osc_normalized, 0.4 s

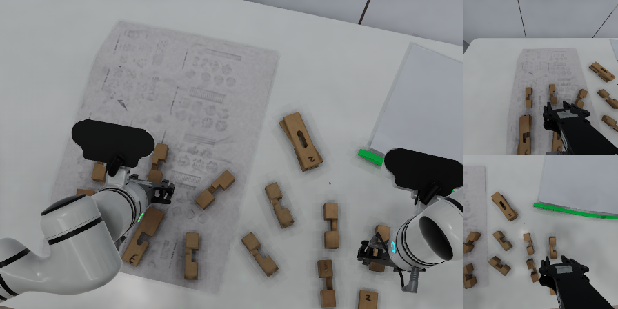R 320 -204 52, 0 0 -100, 3 -100 0, 40. L 343 164 56, 39 4 -92, 7 -100 -1, 41. Camera 157 -17 949, 28 7 -96, 26 -97 0

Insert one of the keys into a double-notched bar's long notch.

[-0.002, -0.002, -0.116, 0.000, 0.000, 0.000, -0.28, 0.025, 0.006, -0.108, 0.000, 0.000, 0.000, -0.29]
